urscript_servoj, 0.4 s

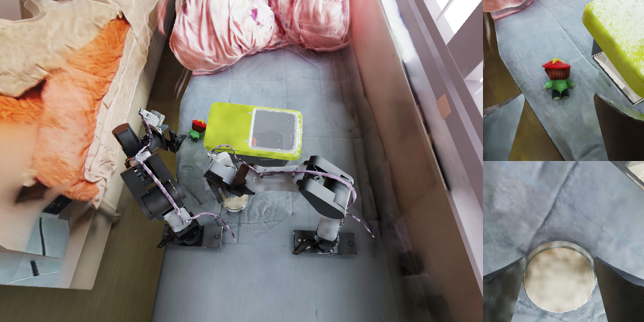R joints 69 103 63 -25 20 32, 173 105 43, 45 24 -86, 52 -85 4, 86. L joints 39 86 39 19 67 25, 353 325 153, 85 -50 -18, -50 -86 3, 86. Camera -195 39 940, 48 3 -88, 5 -100 -1
servoj([1.2041, 1.7980, 1.0929, -0.4427, 0.3440, 0.5647]) # right
rq_move(4) # right
servoj([0.6856, 1.5074, 0.6766, 0.3403, 1.1744, 0.4306]) # left
rq_move(2) # left

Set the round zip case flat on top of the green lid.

servoj([1.2242, 1.7419, 1.0436, -0.4551, 0.3027, 0.5827]) # right
rq_move(0) # right
rq_move(0) # left
